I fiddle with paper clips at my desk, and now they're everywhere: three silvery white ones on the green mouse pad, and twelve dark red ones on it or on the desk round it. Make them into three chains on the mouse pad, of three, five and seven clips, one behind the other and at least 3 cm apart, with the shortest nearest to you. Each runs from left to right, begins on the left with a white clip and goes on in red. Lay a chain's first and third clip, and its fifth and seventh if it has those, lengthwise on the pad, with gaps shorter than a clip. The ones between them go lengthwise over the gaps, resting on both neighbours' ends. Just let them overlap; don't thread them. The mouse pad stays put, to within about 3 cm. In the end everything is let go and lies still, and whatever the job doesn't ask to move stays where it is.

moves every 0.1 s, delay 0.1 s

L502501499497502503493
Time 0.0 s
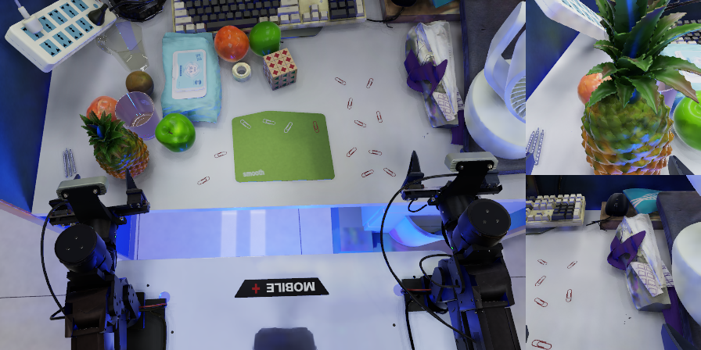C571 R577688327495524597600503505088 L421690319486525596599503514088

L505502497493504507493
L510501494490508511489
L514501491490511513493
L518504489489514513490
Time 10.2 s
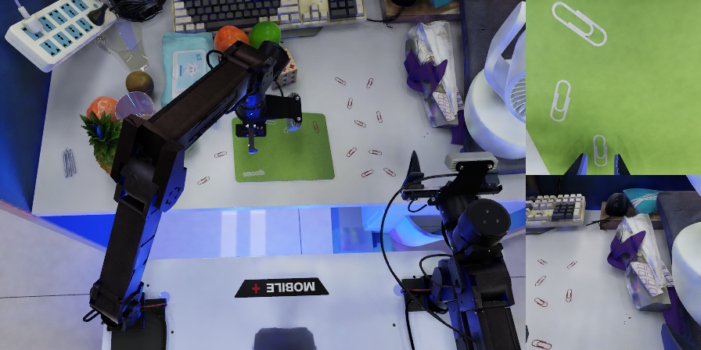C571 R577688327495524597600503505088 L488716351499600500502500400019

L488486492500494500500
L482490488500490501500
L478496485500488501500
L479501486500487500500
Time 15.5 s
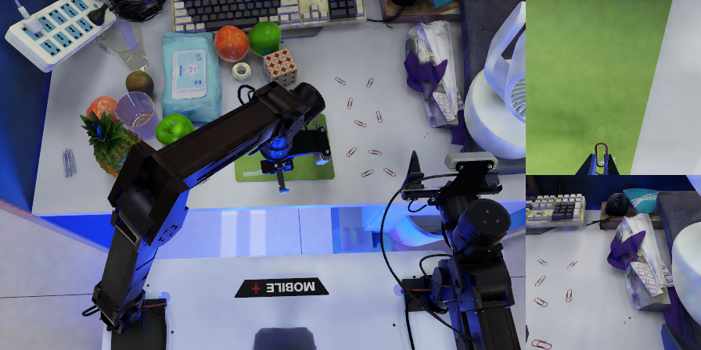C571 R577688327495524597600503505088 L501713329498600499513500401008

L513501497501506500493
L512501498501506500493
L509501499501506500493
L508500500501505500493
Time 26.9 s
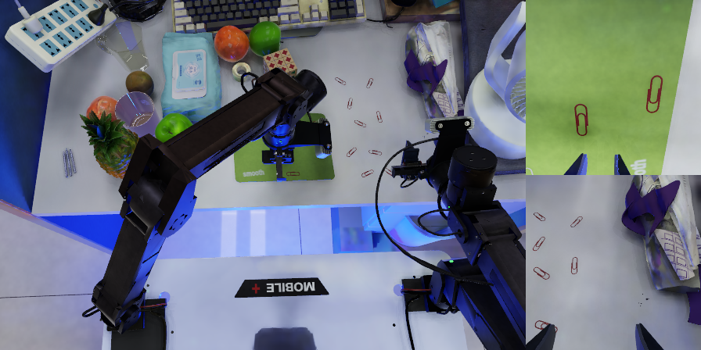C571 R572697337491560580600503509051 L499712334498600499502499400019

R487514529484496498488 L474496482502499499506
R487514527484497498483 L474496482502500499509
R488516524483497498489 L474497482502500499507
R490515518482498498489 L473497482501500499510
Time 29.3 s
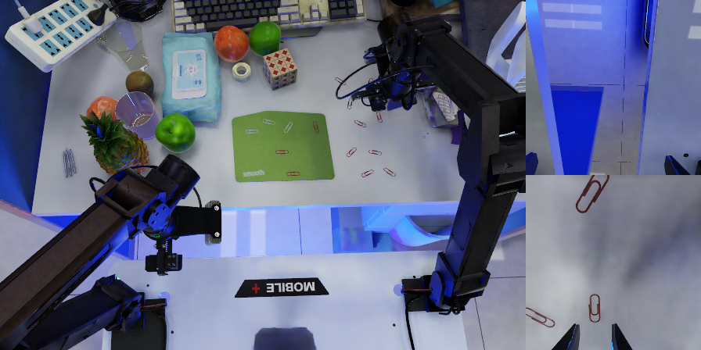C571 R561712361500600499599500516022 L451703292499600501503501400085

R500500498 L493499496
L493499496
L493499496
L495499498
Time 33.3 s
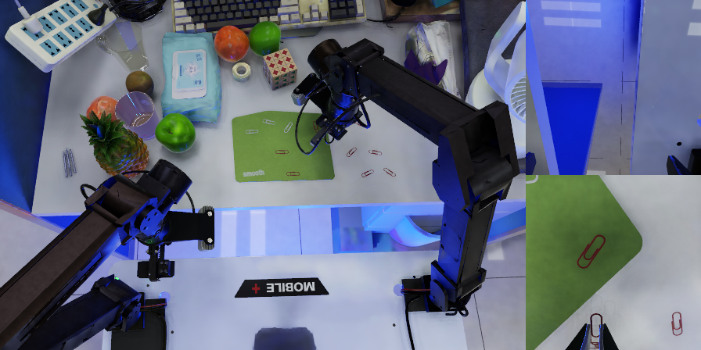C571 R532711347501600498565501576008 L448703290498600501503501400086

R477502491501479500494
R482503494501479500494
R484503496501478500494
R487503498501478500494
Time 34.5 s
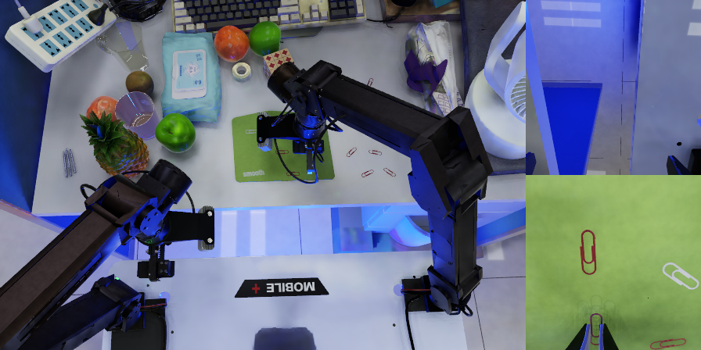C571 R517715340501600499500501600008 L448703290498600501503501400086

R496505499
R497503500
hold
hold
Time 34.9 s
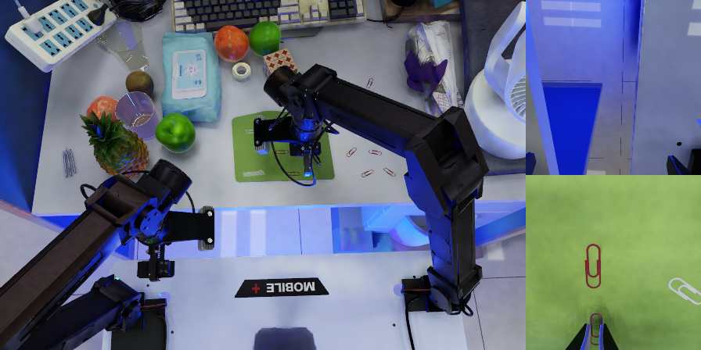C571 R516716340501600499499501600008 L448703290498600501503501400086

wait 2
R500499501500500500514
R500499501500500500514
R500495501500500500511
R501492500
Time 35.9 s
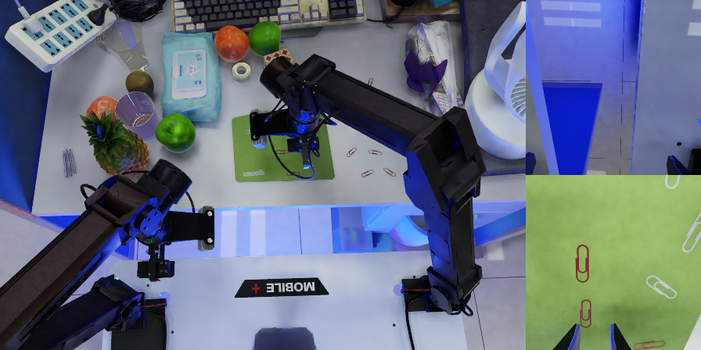C571 R514711343501600500492500600020 L448703290498600501503501400086

R495499512499479499500
R496500511499479499500
R497500510499479499500
R497501509499479499500
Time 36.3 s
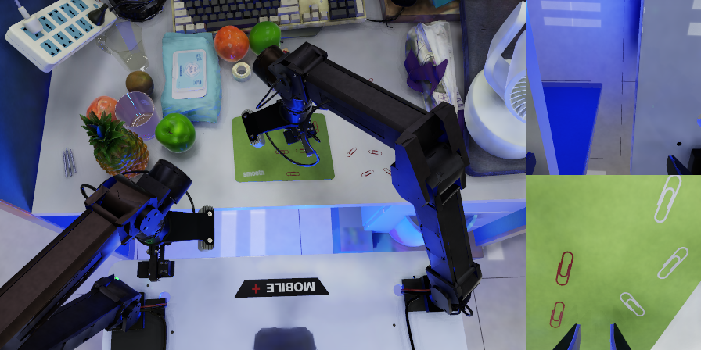C571 R511711348501600500468500595020 L448703290498600501503501400086

R498501507499478500500
R499501505499478500500
R499500504499479500500
R498500504499479500500
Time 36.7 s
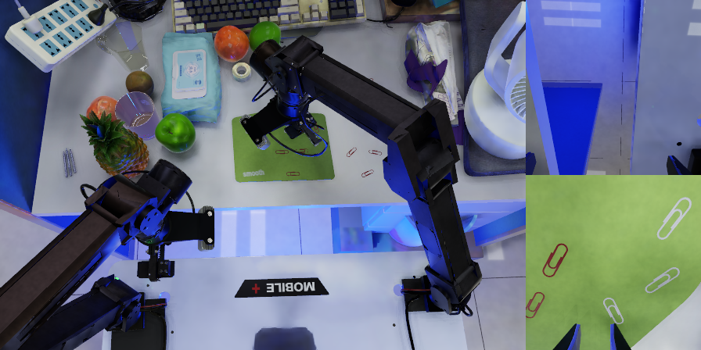C571 R509711351501600501444500583020 L448703290498600501503501400086

R498501504499479500500
R499501504499479500500
R499501504499481500500
R498501503499484500500
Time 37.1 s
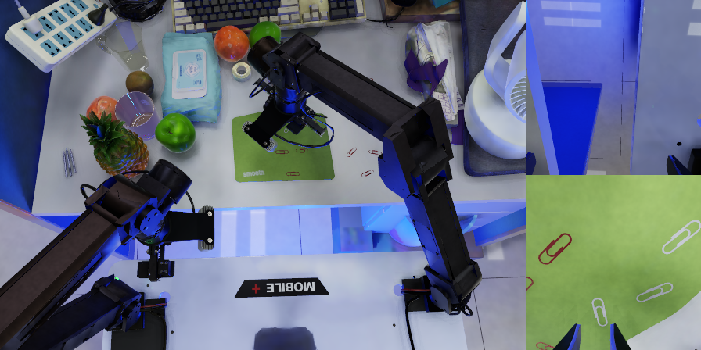C571 R508712353501600501425500567020 L448703290498600501503501400086

R499500501499490500500
R500500499499496500500
hold
hold
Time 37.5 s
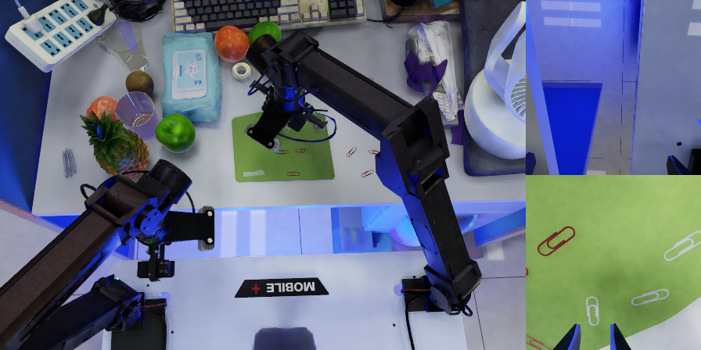C571 R508712354501600501419500558020 L448703290498600501503501400086

hold
hold
hold
hold
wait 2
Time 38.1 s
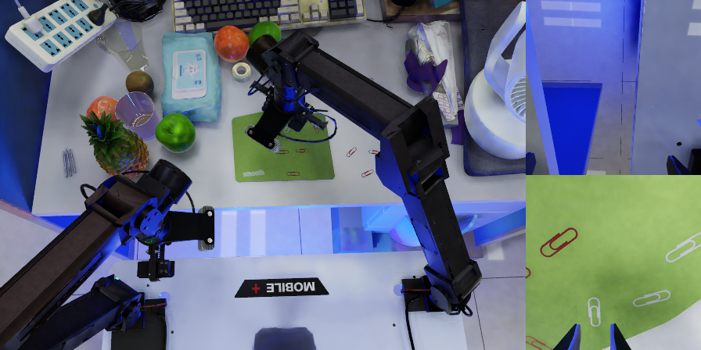C571 R508712353501600500419501558020 L448703290498600501503501400086

hold
R502507501500499500500
R503515501500498499500
R503516501
R501514502
R500509502
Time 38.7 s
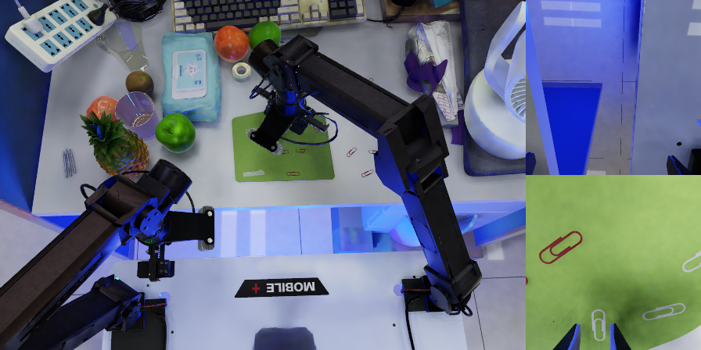C571 R509716353502600499418502557020 L448703290498600501503501400086

R500507502
R500505501501500500495
R500504501501500500495
R501504501500500500482
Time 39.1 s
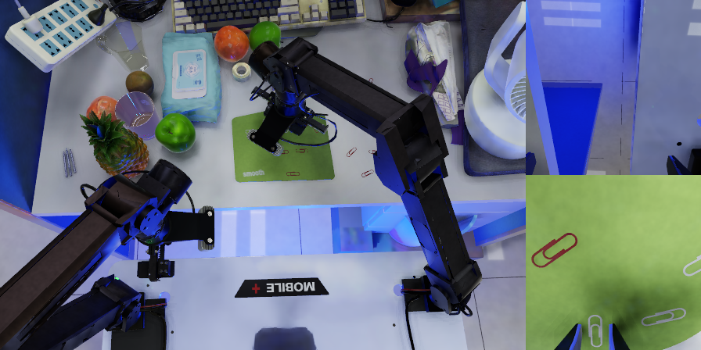C571 R509717353501600500418501557018 L448703290498600501503501400086

R502504500500500499484
R502505499499500499493
R502505499500500499493
R502504499500500499493
R503499499
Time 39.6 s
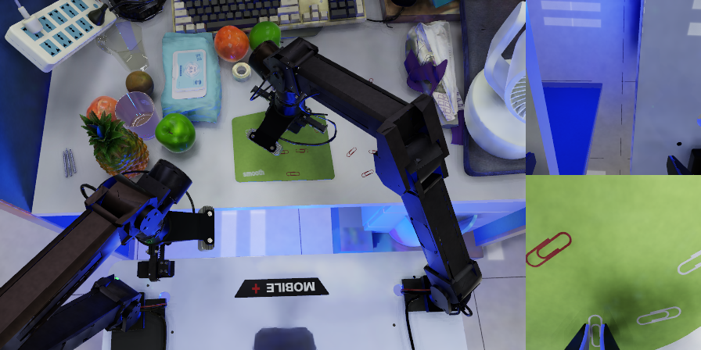C571 R508717354500600501418500557009 L448703290498600501503501400086

R503495499
R501488496499505498493
R499481492499510499493
R494480484501516500493
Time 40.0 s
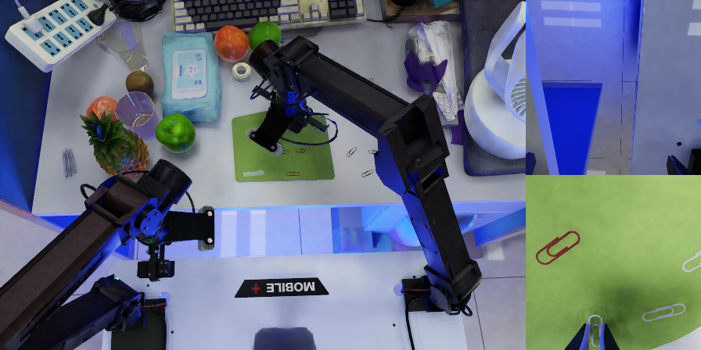C571 R509716353502600499419502559009 L448703290498600501503501400086

R490481476501519500493
R486486471501521501493
R487493470501522501493
R488496474502523501493
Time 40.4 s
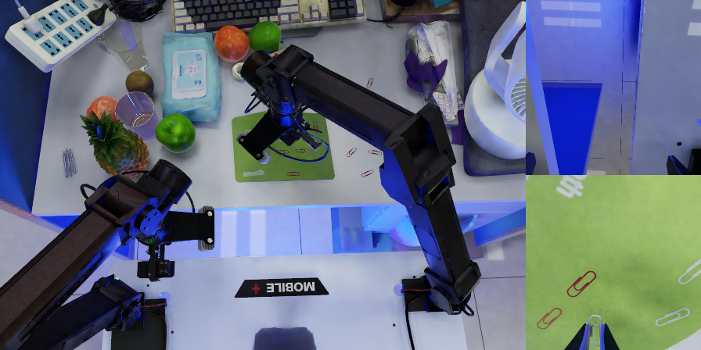C571 R507712343503600498434504575009 L448703290498600501503501400087

R487497478502523501493
R489498482502523501493
R491499485502522501493
R492499489503522502493
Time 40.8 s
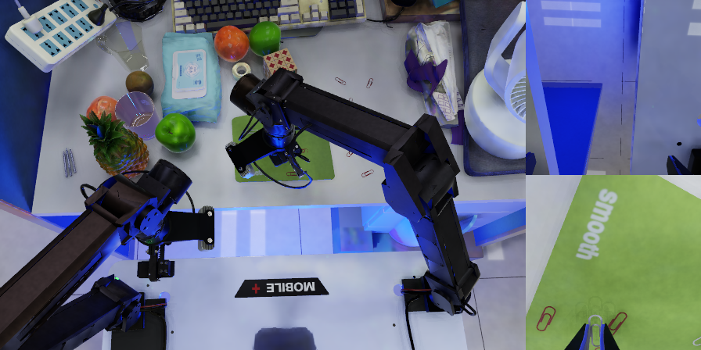C571 R503713334504600497456504590009 L448703290498600501503501400087

R492499491503522502493
R493499494502523502493
R494499495502522501493
R495499496502520501493
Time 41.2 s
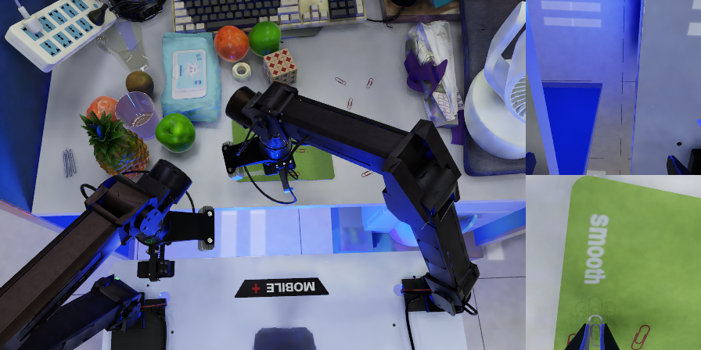C571 R502714330504600498481503598009 L448703290498600501503501400087

R495499496502517501493
R495499497502510502493
R495499498502505502493
R495499498502502502493
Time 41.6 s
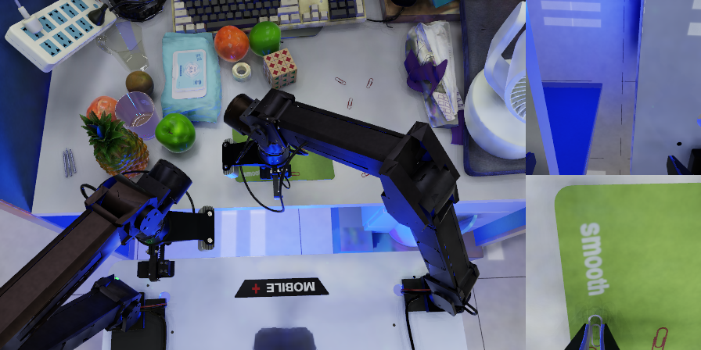C571 R501716328504600498497503600009 L448703290498600501503501400087

R495500498
R495498500
R495496502
R496496502
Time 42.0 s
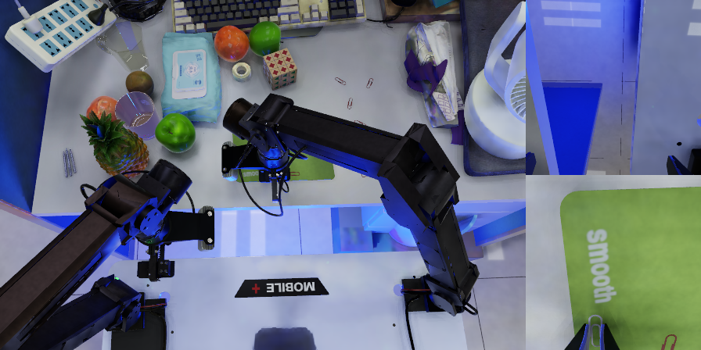C571 R501717327504600498498502600009 L448703290498600501503501400087

R496496502
R496496502
R497496501
R498497501
R499498501
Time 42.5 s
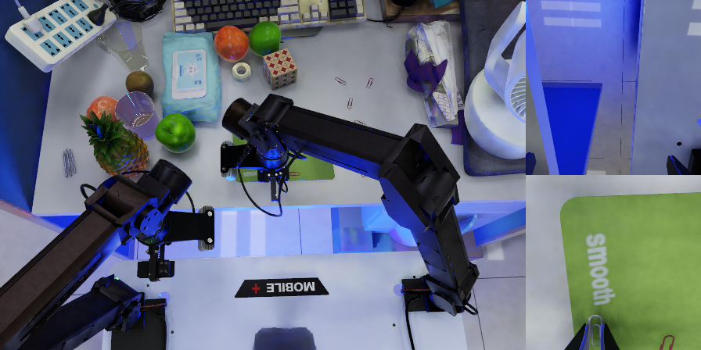C571 R500717327503600499498501600009 L448703290498600501503501400087

hold
hold
R500499500500500500514
R500499500500500500513
R500495500500500500510
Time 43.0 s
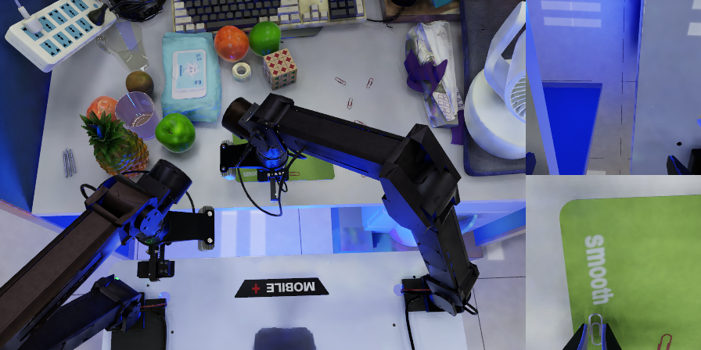C571 R500716327502600499499501600015 L448703290498600501503501400087

R500491501
R501487505500502500500
R502485510499504499500
R502488519499506499500
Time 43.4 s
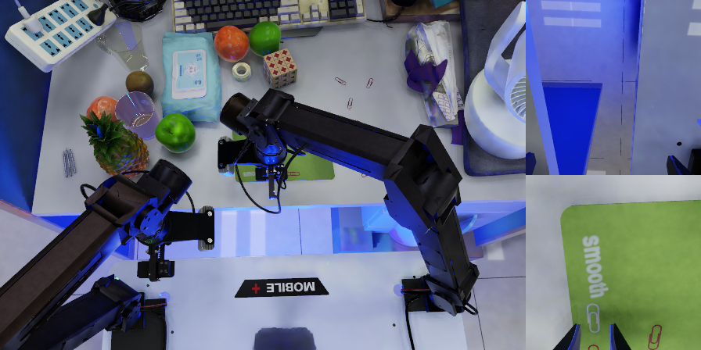C571 R499712328501600500499500600020 L448703290498600501503501400087

R504494526499508499500
R505502528498508498500
R504504529498508498500
R503505526498508498500
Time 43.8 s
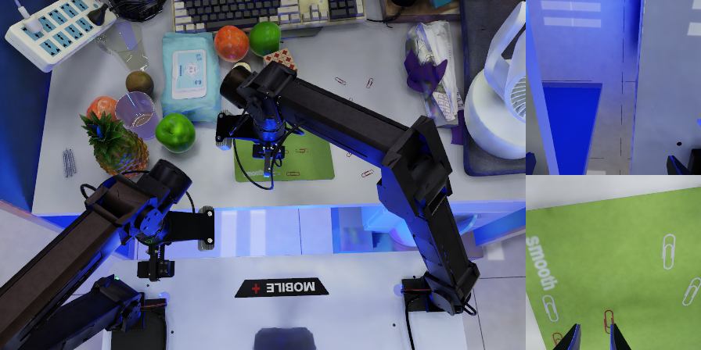C571 R498709339500600501509499600020 L448703290498600501503501400087

R503505523498508498500
R503505519498508498500
R503506516498508499500
R503506512498508499500
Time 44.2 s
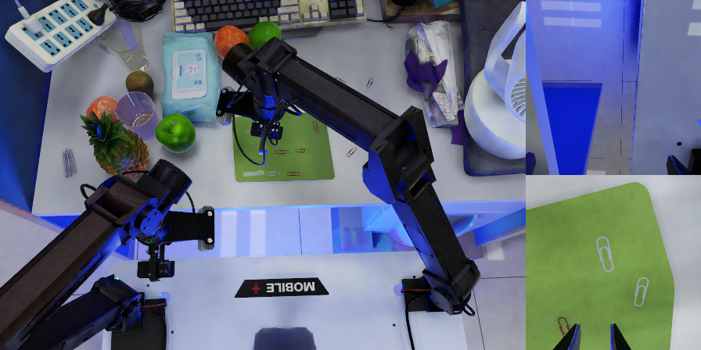C571 R499709349501600500520499598020 L448703290498600501503501400087

R502506510498508499500
R501505508498507499500
R502505506498506499500
R502505505498504499500
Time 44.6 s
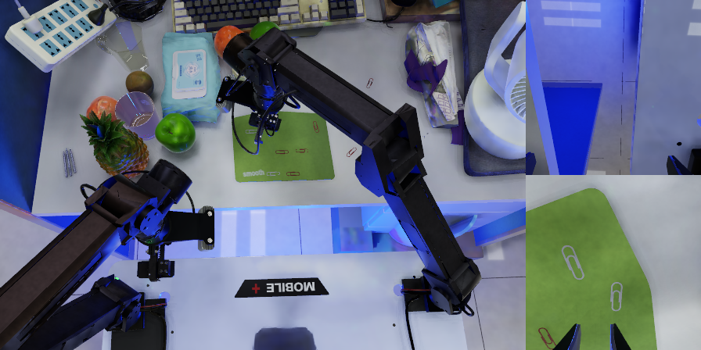C571 R498710354501600500528499596020 L448703290498600501503501400087

R502506505
R502506504
R502506504
R502505504
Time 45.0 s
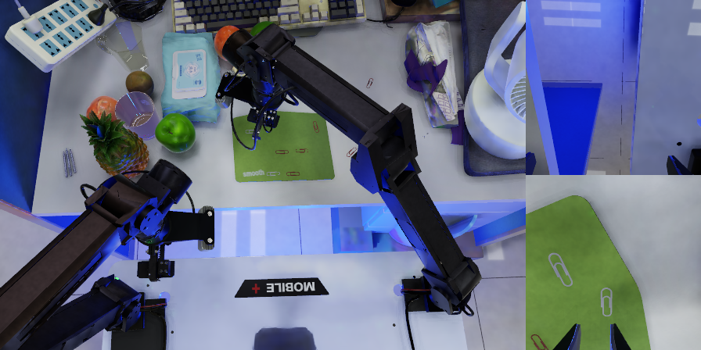C571 R498710356501600500531499595020 L448703290498600501503501400087

R502506504
R501505502
R502505500
R502504498
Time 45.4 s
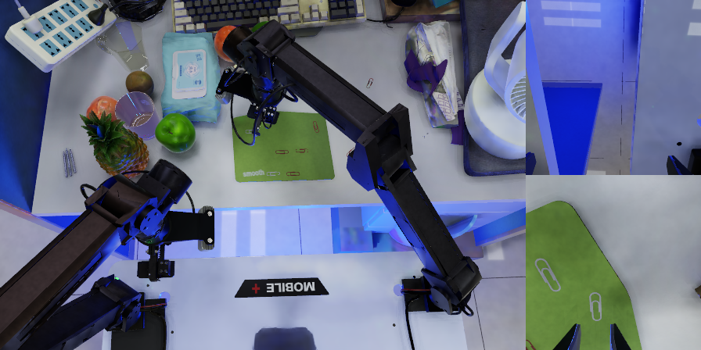C571 R498711358501600500532499595020 L448703290498600501503501400087

R501504498
R501504498
R501504498
R501503498
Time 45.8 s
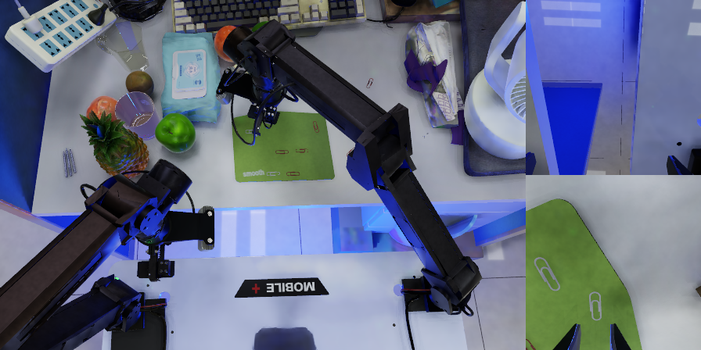C571 R498711358502600499531500595020 L448703290498600501503501400087

R501502499
hold
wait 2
R500509500500499500500
R500517500500498500500
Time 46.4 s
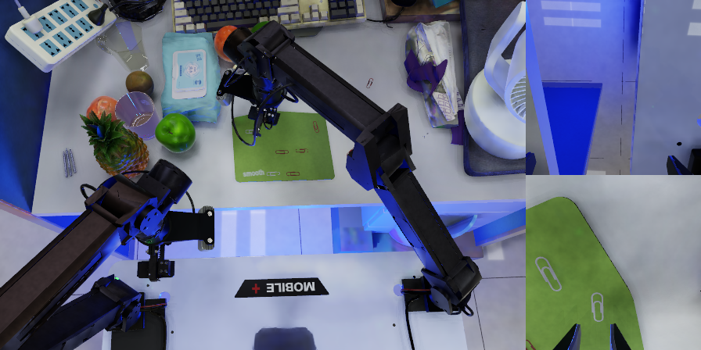C571 R499713357502600498531501595020 L448703290498600501503501400087

R498515502
R497510503
R498506503
R499506502
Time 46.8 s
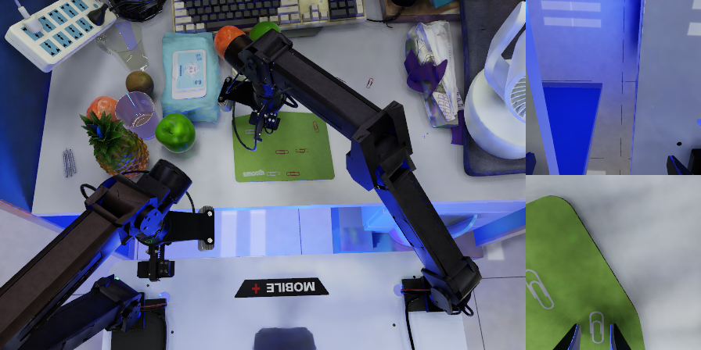C571 R499717357502600498529501596020 L448703290498600501503501400087

R499506501501500500495
R499506501501500500495
R499506502500500500482
R500506501500500500484
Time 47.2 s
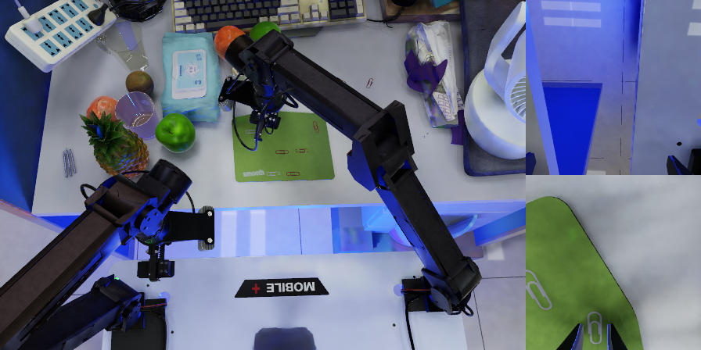C571 R499717357502600499530500596013 L448703290498600501503501400087

R500505500499500500493
R500506500499500500493
R500505500499500499493
R500500500
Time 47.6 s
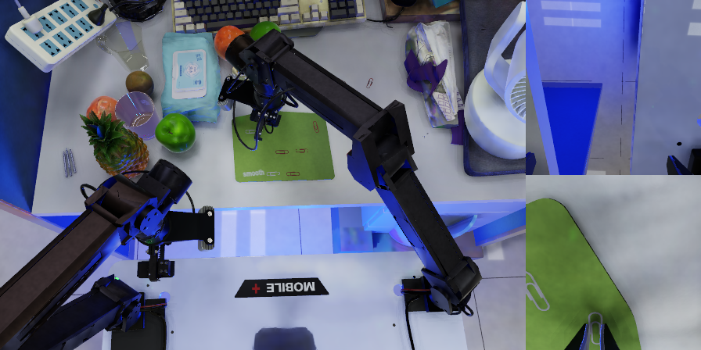C571 R499717358502600499530500596009 L448703290498600501503501400087

R500495500
R499488495500497500493
R498481490500495500493
R496479482501492500493
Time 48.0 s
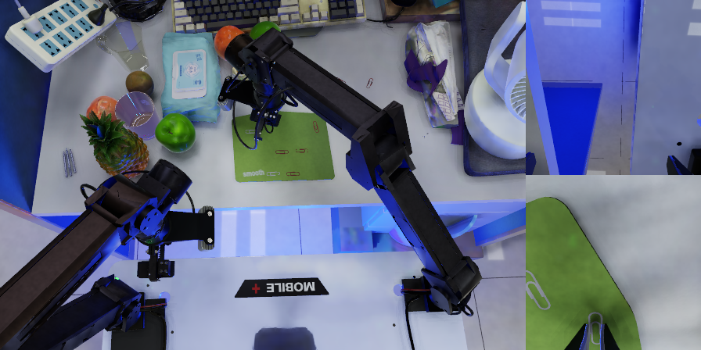C571 R499717357503600498528501596009 L448703290498600501503501400087

R492480476501489501493
R491487478502488502493
R492493481502488502493
R493495486502489502493
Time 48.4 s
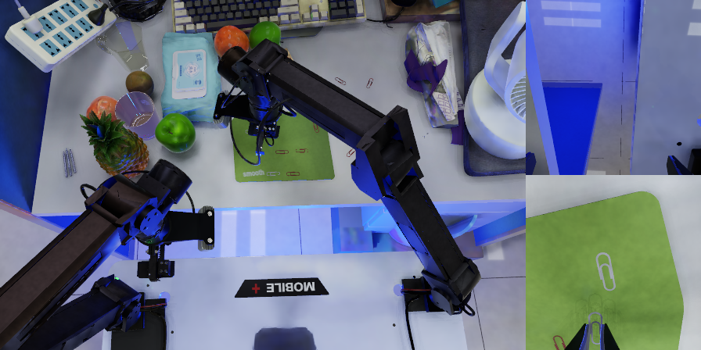C571 R497714348504600497515503599009 L448703290498600501503501400087

R494495489502489502493
R494496492502490502493
R495496493502491502493
R496496495502495502493
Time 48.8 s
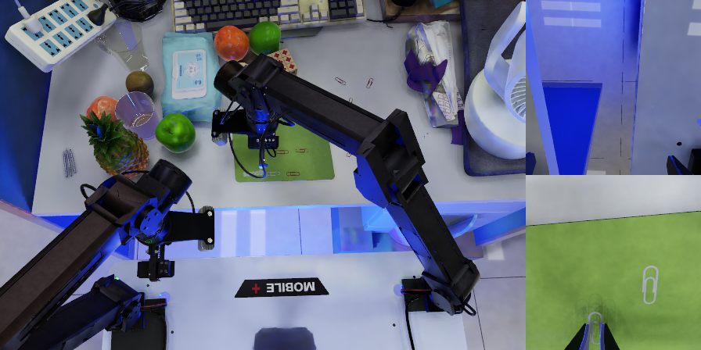C571 R496715342504600497502503600009 L448703290498600501503501400087

R496495496502498502493
R496496497
R496496497
R496496497
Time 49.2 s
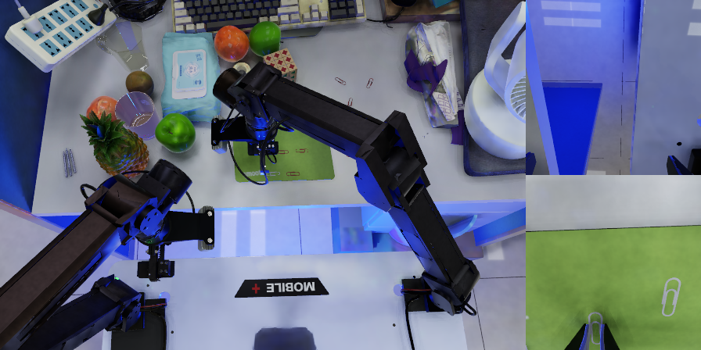C571 R496717340504600497499503600009 L448703290498600501503501400087

R496497497
R497497498
R497496499
R498496499
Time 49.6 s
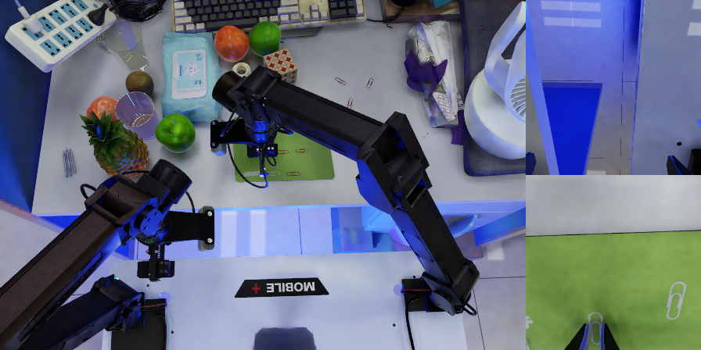C571 R495717340503600499498501600009 L448703290498600501503501400087

R498496499
R498496499
R498496499
R498496499
R499497500
R500497501
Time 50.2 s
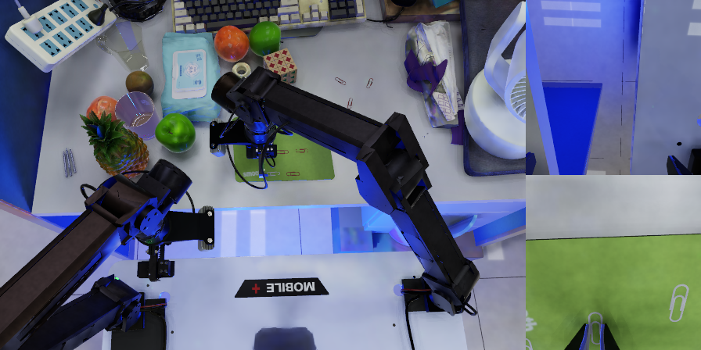C571 R495717339502600498498502600009 L448703290498600501503501400087

R500497501
R500498501
hold
hold
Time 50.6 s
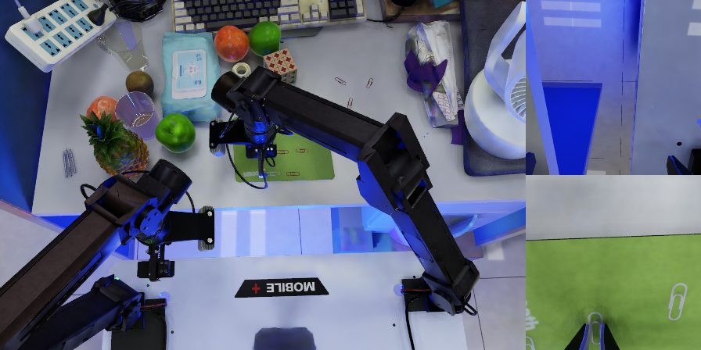C571 R494717339502600499498501600009 L448703290498600501503501400087

hold
R500499501500500500514
R500499501500500500513
R501495501500500499510
R501491500
R507488503500505499500
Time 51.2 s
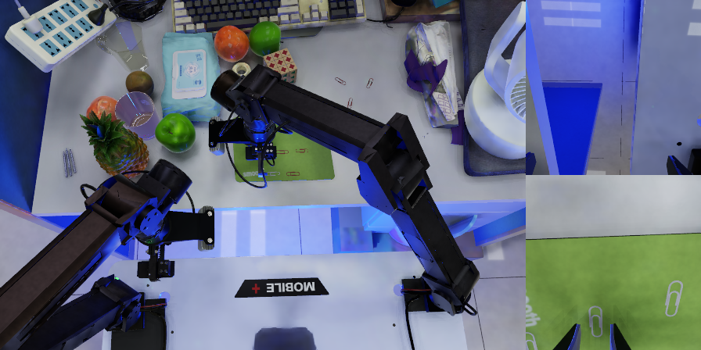C571 R494715339502600499498501600020 L448703290498600501503501400087

R513487505500511500500
R521488509501517500500
R528493513500521500500
R531499515500523499500
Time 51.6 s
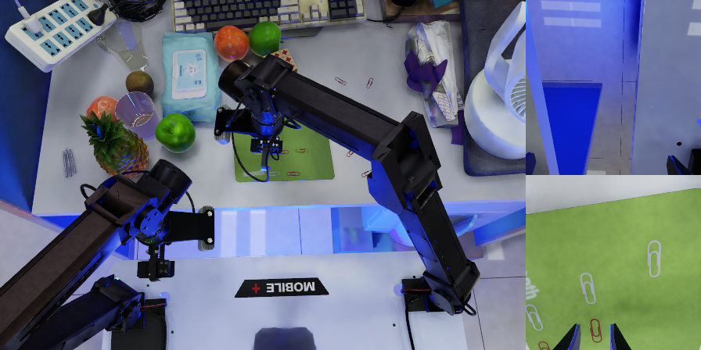C571 R499710341502600499513501599020 L448703290498600501503501400087

R532501516500523500500
R529501515500523500500
R526501514501523500500
R521502511501523500500
